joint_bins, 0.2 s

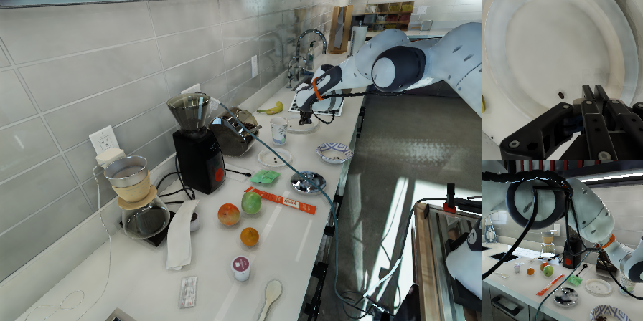R joints -43 62 -3 -70 11 161 -86, 613 -617 48, 37 -33 -87, -45 76 -47, 8. Camera 303 535 593, 43 -72 -54, -88 -47 -7

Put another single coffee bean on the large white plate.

129 137 127 137 129 131 134 0
